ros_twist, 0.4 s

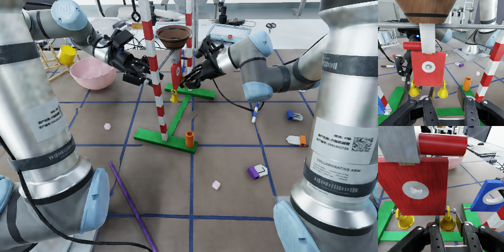R 517 32 127, 25 77 -59, 96 -27 6, 35. L 457 119 176, -32 -87 -38, -94 34 2, 47. Camera -133 -7 579, 68 2 -73, 2 -100 -2

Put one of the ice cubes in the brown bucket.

right_twist: {linear: {x: -0.112, y: -0.094, z: 0.043}, angular: {x: -0.15, y: 0.34, z: -0.30}}
right_gripper: {position: 0.045}
left_twist: {linear: {x: -0.082, y: 0.188, z: -0.147}, angular: {x: 1.01, y: -0.19, z: 0.04}}
left_gripper: {position: 0.038}
